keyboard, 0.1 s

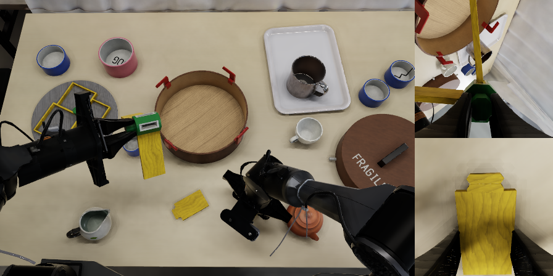R 92 837 173, 0 100 0, -79 0 61, 43. L -154 602 263, 69 50 53, -8 -67 74, 18. Camera 849, -1 93 37, 100 1 0

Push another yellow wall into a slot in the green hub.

R> d2 r11 s2 i1 q1 x10 L> d9 f6 s18 e3 x17
